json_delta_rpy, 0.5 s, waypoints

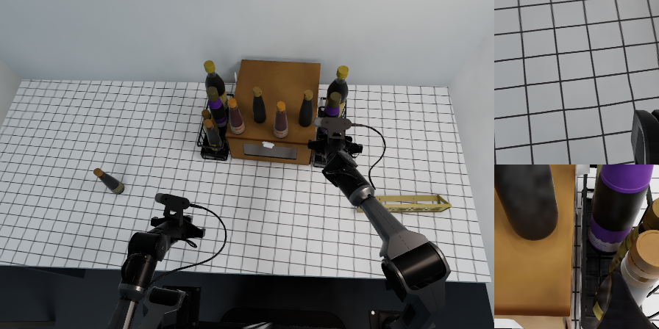R 488 -119 201, 76 -3 -65, -4 -100 -1, 40. L 214 273 179, 52 -8 -85, -15 -99 0, 0. Camera -6 2 1029, 42 13 -90, 11 -99 -10

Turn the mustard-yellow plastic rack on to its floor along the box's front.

{"right": {"position": {"x": -71.3, "y": -188.2, "z": -42.2}, "rotation": {"roll": -2.7, "pitch": 25.2, "yaw": 0.5}}, "left": {"position": {"x": 0.0, "y": -0.2, "z": 0.0}}}
